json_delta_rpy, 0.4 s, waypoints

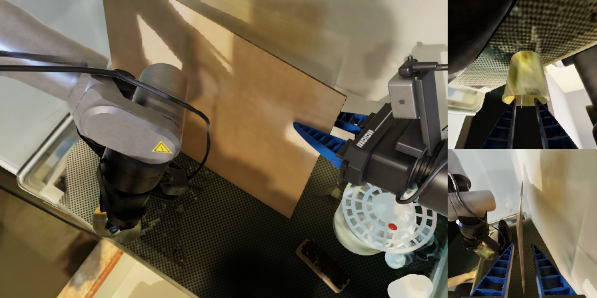R 474 -76 251, 10 95 -29, 96 -17 -23, 29. L 230 172 84, -46 32 -83, -57 -82 0, 29. Camera 236 -130 659, 33 30 -90, 52 -85 -9

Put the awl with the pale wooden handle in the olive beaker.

{"right": {"position": {"x": -5.2, "y": -47.5, "z": 14.8}, "rotation": {"roll": 0.0, "pitch": -0.2, "yaw": -0.4}}, "left": {"position": {"x": 1.2, "y": 0.0, "z": 58.2}, "rotation": {"roll": 0.0, "pitch": -0.5, "yaw": 0.1}, "grip": 0.30}}
